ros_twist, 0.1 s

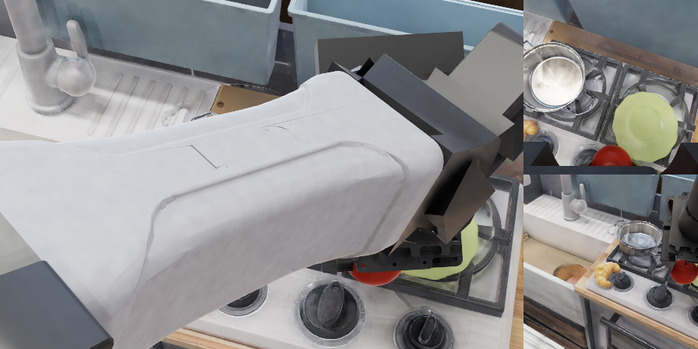R 298 -138 71, 50 15 -85, 33 -95 2, 41. Camera 5 -132 595, 54 15 -83, 28 -96 0

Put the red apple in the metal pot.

twist: {linear: {x: 0.078, y: 0.106, z: 0.024}, angular: {x: 0.04, y: -0.10, z: 0.19}}
gripper: {position: 0.028}
